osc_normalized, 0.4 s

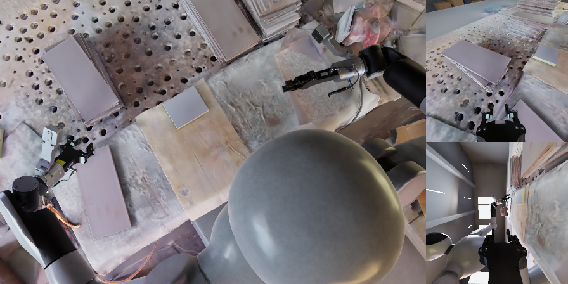R 288 -257 205, 25 97 0, 1 0 -100, 34. L 473 364 66, 41 -53 -74, -78 -62 1, 34. Camera 134 84 1100, 13 -8 -99, -50 -87 0

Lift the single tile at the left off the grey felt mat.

[0.000, 0.000, 0.000, 0.000, 0.000, 0.000, 0.03, -0.122, 0.057, 0.001, 0.012, 0.000, 0.016, 0.01]
